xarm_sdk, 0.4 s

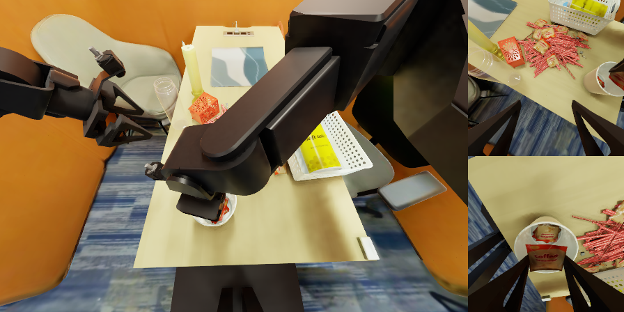R 310 66 115, 0 -1 -100, 97 -26 0, 54. L 464 226 187, 29 -55 -79, -88 -47 1, 82. Base. Camera 221 24 443, 51 -2 -86, -2 -100 1
right.set_servo_cartesian([309.6, 65.6, 115.4, -180.0, 0.3, 74.9])
right.set_gripper_position(457)
left.set_servo_cartesian([463.6, 226.4, 186.8, 179.6, -38.1, -61.6])
left.set_gripper_position(694)
base.move(0.0, 0.0, 0.0)

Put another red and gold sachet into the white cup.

right.set_servo_cartesian([309.3, 69.4, 94.5, -179.6, 0.0, 75.2])
right.set_gripper_position(435)
left.set_servo_cartesian([463.6, 226.1, 186.9, 179.6, -38.1, -61.6])
left.set_gripper_position(693)
